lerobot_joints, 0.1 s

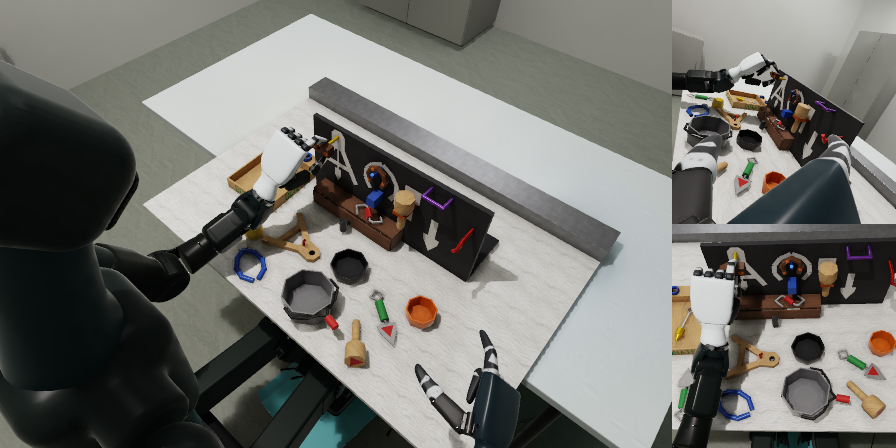R joints 1 -52 -23 -13 23 -3 27, 382 -349 257, 48 88 -5, 83 -43 36, 95, tips -2 28 199, 4 137 199, -12 80 139, -35 88 135, -57 99 133. L joints -36 5 -3 17 108 4 33, 602 136 236, 95 -24 -20, 19 -5 98, 25, tips -16 84 185, -7 162 173, 5 111 123, 28 117 119, 51 127 115. Camera 28 -422 942, 47 43 -77, 67 -74 0
{"right_j1.pos": 1.1, "right_j2.pos": -52.2, "right_j3.pos": -22.8, "right_j4.pos": -13.0, "right_j5.pos": 23.0, "right_j6.pos": -2.7, "right_j7.pos": 26.7, "right_grip.pos": 100, "right_thumb_x.pos": -1.7, "right_thumb_y.pos": 28.4, "right_thumb_z.pos": 199.0, "right_index_x.pos": 4.3, "right_index_y.pos": 137.3, "right_index_z.pos": 198.8, "right_middle_x.pos": -12.1, "right_middle_y.pos": 80.2, "right_middle_z.pos": 138.6, "right_ring_x.pos": -34.9, "right_ring_y.pos": 88.4, "right_ring_z.pos": 134.7, "right_little_x.pos": -57.3, "right_little_y.pos": 99.3, "right_little_z.pos": 133.3, "left_j1.pos": -35.8, "left_j2.pos": 4.6, "left_j3.pos": -2.8, "left_j4.pos": 17.1, "left_j5.pos": 107.7, "left_j6.pos": 3.8, "left_j7.pos": 32.9, "left_grip.pos": 26, "left_thumb_x.pos": -15.7, "left_thumb_y.pos": 83.5, "left_thumb_z.pos": 184.5, "left_index_x.pos": -6.9, "left_index_y.pos": 162.2, "left_index_z.pos": 172.7, "left_middle_x.pos": 4.9, "left_middle_y.pos": 110.8, "left_middle_z.pos": 123.1, "left_ring_x.pos": 28.0, "left_ring_y.pos": 117.2, "left_ring_z.pos": 118.8, "left_little_x.pos": 51.2, "left_little_y.pos": 127.4, "left_little_z.pos": 115.0}

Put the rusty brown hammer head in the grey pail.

{"right_j1.pos": 1.1, "right_j2.pos": -52.2, "right_j3.pos": -22.8, "right_j4.pos": -13.0, "right_j5.pos": 23.0, "right_j6.pos": -2.7, "right_j7.pos": 26.7, "right_grip.pos": 100, "right_thumb_x.pos": -1.7, "right_thumb_y.pos": 28.4, "right_thumb_z.pos": 199.0, "right_index_x.pos": 4.3, "right_index_y.pos": 137.3, "right_index_z.pos": 198.8, "right_middle_x.pos": -12.1, "right_middle_y.pos": 80.2, "right_middle_z.pos": 138.6, "right_ring_x.pos": -34.9, "right_ring_y.pos": 88.4, "right_ring_z.pos": 134.7, "right_little_x.pos": -57.3, "right_little_y.pos": 99.3, "right_little_z.pos": 133.3, "left_j1.pos": -34.0, "left_j2.pos": 4.4, "left_j3.pos": -3.0, "left_j4.pos": 14.3, "left_j5.pos": 108.1, "left_j6.pos": 3.5, "left_j7.pos": 31.1, "left_grip.pos": 0, "left_thumb_x.pos": -15.7, "left_thumb_y.pos": 83.4, "left_thumb_z.pos": 184.5, "left_index_x.pos": -6.9, "left_index_y.pos": 162.1, "left_index_z.pos": 172.7, "left_middle_x.pos": 4.9, "left_middle_y.pos": 110.8, "left_middle_z.pos": 123.1, "left_ring_x.pos": 28.0, "left_ring_y.pos": 117.2, "left_ring_z.pos": 118.8, "left_little_x.pos": 51.2, "left_little_y.pos": 127.4, "left_little_z.pos": 115.0}
